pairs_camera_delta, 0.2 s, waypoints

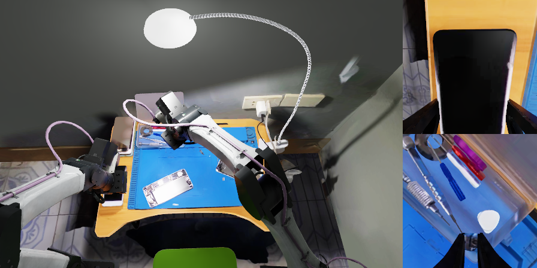R -89 9 877, -25 18 95, 69 -66 30, 12. L -286 169 839, -1 31 95, 100 -4 3, 63. Camera 834, 0 -47 -88

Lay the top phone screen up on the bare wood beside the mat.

R: position x=-15 y=-7 z=+21 rotation rx=+3.2 ry=-2.5 rz=+1.8 grip=-4 | L: rotation rx=-0.1 ry=+0.0 rz=+0.0 grip=-4
